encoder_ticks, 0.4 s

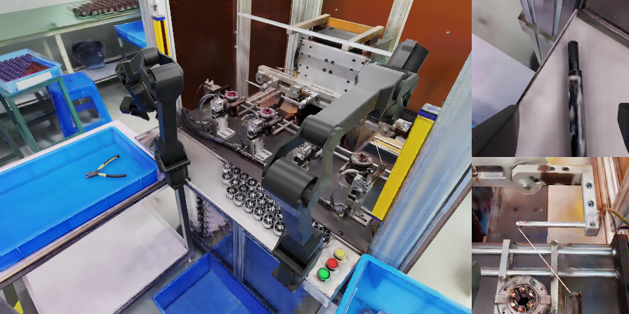R joints 0 70 74 -44 -1 -1, 355 -220 395, 76 2 -65, 2 -100 0, 86. L joints 80 77 48 -44 17 45, 95 477 196, 33 21 -92, 54 -84 0, 49. Camera -338 -377 785, 54 54 -65, 71 -71 0
2048,2847,2885,1548,2035,2042,86,2958,2926,2589,1542,2242,2561,49

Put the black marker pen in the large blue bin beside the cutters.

2048,2847,2885,1548,2035,2042,86,2966,2898,2537,1569,2240,2552,32
